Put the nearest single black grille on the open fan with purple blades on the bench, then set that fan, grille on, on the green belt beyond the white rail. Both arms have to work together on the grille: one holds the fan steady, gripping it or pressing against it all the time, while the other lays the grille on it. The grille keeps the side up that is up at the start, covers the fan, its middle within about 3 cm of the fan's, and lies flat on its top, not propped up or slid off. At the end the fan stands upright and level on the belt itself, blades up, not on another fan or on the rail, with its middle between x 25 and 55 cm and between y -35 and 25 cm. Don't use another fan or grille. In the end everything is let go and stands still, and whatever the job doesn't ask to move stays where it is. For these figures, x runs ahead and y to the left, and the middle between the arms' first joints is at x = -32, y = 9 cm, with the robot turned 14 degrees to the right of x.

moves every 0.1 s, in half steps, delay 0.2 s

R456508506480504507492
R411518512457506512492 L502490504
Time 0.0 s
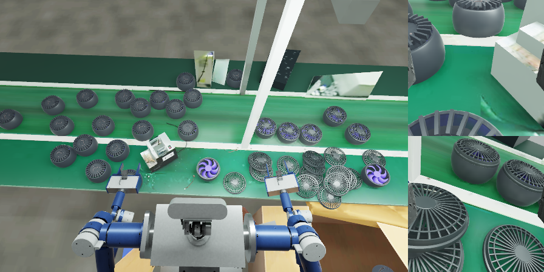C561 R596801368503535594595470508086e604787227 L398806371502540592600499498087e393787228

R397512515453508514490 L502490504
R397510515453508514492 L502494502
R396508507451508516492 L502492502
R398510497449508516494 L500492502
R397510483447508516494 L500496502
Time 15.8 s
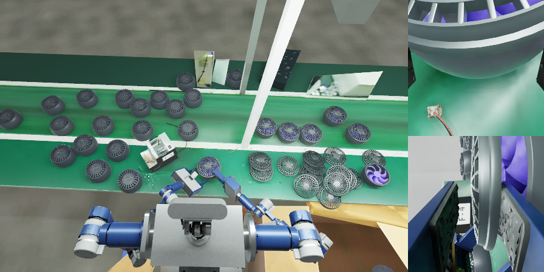C561 R513815362437525574515597480026e619791260 L495827362554569548566501425087e417800267

R531502489473500477500 Le512498493
R549508490481502483500 Le512496491
R563528515481504483487 L502502500
R572544543479508483487
R545544566479516485494e458516548 L502502502
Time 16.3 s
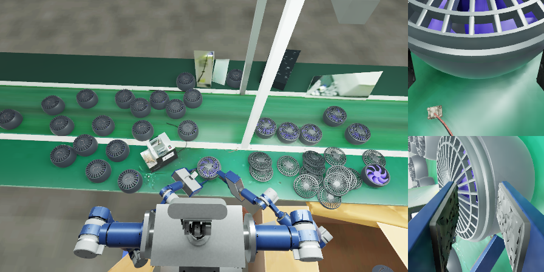C561 R521817360446553565533585458022e618792268 L495828362554569548566501425087e418799266

R514540577481524487500e404536547 L502504502
R489532574482528489500 L502506500
R475526571484528491500 L502506500
R470514543490522496500
R473506515494516498500e424508504
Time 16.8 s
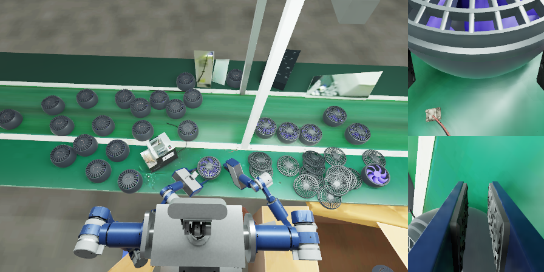C561 R529829378467571562533570437013e604795280 L495828362554568549566501425087e418799266

R474502497498512500500
R475500489500510500500
R484500491
R494500496 Le510498494
R494500496 Le508498494
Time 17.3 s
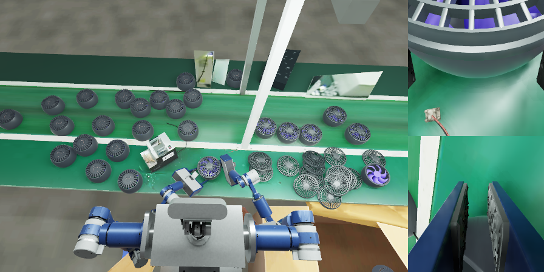C561 R525829383479574564526568431012e586797283 L495829362554569548566501425087e418799266

R494500496
R494502496
R494502496
R496500496
R494500496
R494502496
R494502496
R494500496
R494500496
R494502496
R492500494 L502498502
R490498492 L504496504
R494490500 L504488508
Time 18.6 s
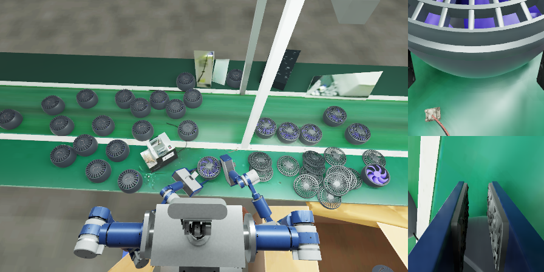C561 R525829383479574564526568431012e586797283 L495829362554569548566501425087e419799265

R496480508 L503480512
R497476520 L507474526
R503476530498502502500 L510474539
R506482544 L514478553500502498500
R507488554500502502500 L515484563500504498500
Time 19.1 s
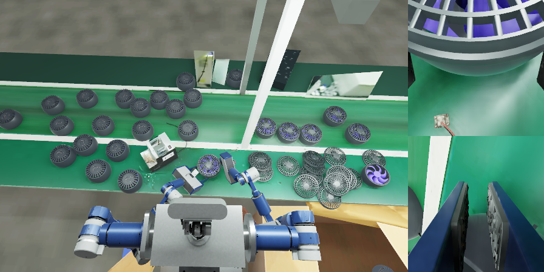C561 R525825387479574564525567430012e584796288 L496826367553571547566501425087e422798272

R511494561500504502500e482490533 L515488571502504498500
R513498565500504502500e478488533 L516492575502504498500
R511500565500506502500 L516492575502506500500
R513500565 L516492575
R513498565500504502500 L516492577500504498500
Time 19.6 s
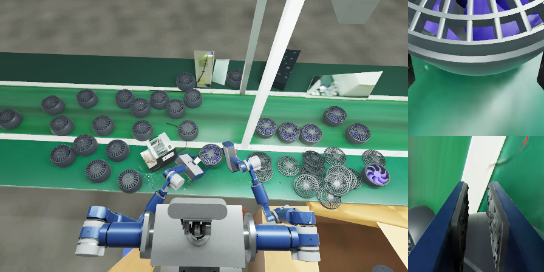C561 R529824404481574565522567429012e581793298 L499826385555571545562501422087e424795290

R513498567500506502500 L518492577500506498500
R513498567500506500500 L516490577502506498500
R513496565500506500500 L516490575502506498500
R513498565500506502500 L516492575502506498500
R513498567500506502500e476470541 L516492577500506498500
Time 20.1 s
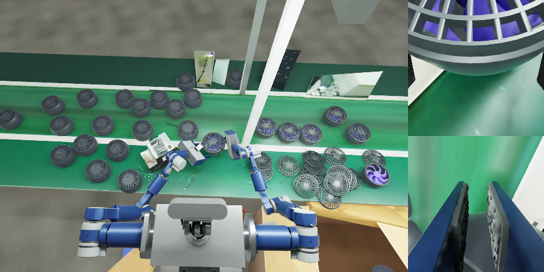C561 R534823422485574566518567429012e578786310 L503826405558570541558500419087e426786310

R513502565500506502500e474468539 L516494575500506500500
R511506561500506502500 L517498573502506500500
R508514550500504500500 L513506561
R506520542500504500500 L512512551502504498500
R505522530 L510514537
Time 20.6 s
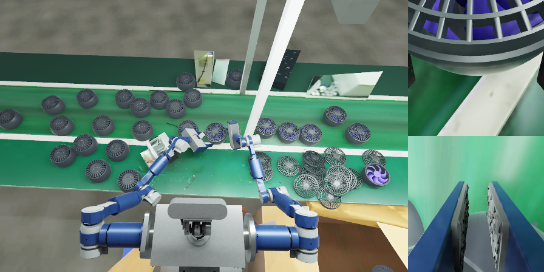C561 R538825438488574567515568428012e574779319 L506828423560570538554500416087e427772328

R503520520500502502500 L507512526
R502516510 L505510512
R500514502 L502506504
R506512504 L494508498
R514508509 L490506494
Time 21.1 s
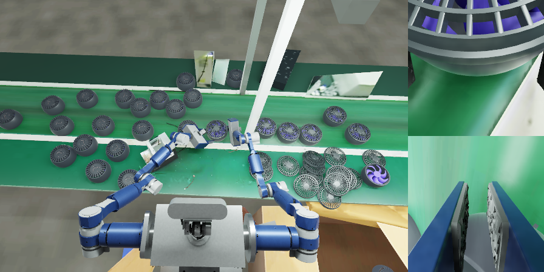C561 R540830443489574567513568428012e573775323 L508832428561570538552501415088e429762335

R508504506 L494504494
L498504498
hold
hold
hold
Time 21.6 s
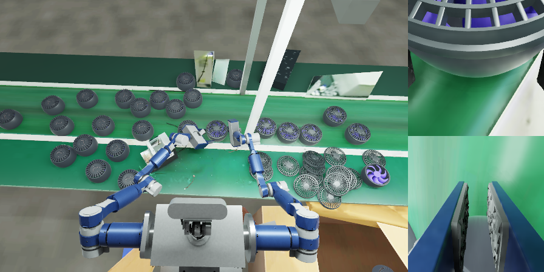C561 R540833443488574566513567427012e573775324 L507831428562569539553500415087e428765334

hold
R506490500500506500505 L492490496
R512482501500512500505 L486482491
R510456500500508500521 L479462485
R504436500498502500519 L475438483
R502424496500500500524 L461428478
R500418490500500500520 L453424472
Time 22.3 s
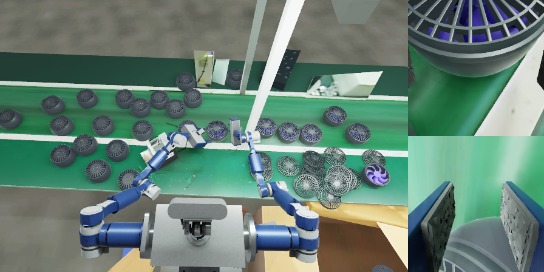C561 R542827443491575566509566426034e572774324 L505824425562568538552500415087e425770331

R497432486500500500510 L455436472
R491442486500500500505 L459446476
R492466490e482498497 L473468485
R494484494e484502495 L486486491
R496494496 L494496496
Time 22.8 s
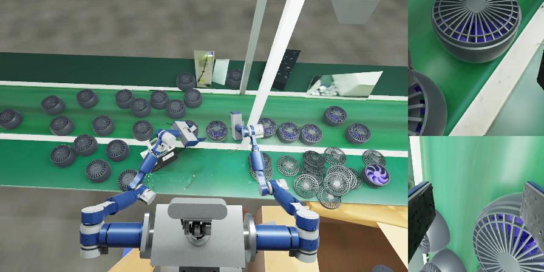C561 R541807441491575566509567426060e572773325 L494804420562568539552501415087e419776327

hold
hold
hold
hold
hold
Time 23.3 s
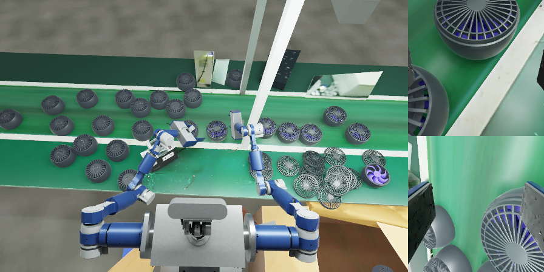C561 R540805441491574566509567426060e570772325 L493805419562568538552501415087e418777327

hold
hold
hold
hold
hold
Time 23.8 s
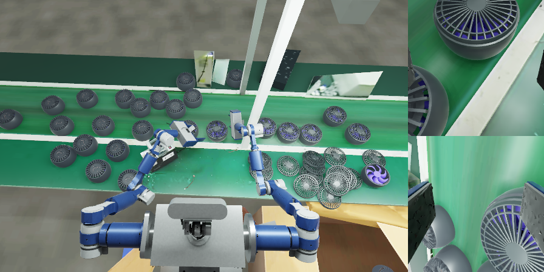C561 R540805441491574566509567426060e570772325 L493805419562568538552501415087e418777327

hold
hold
hold
hold
hold
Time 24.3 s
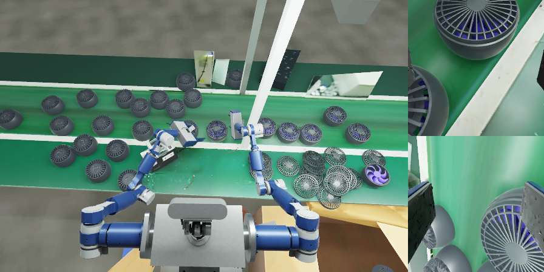C561 R540805441491574566509567426060e570772325 L493805419562568538552501415087e418777327

done
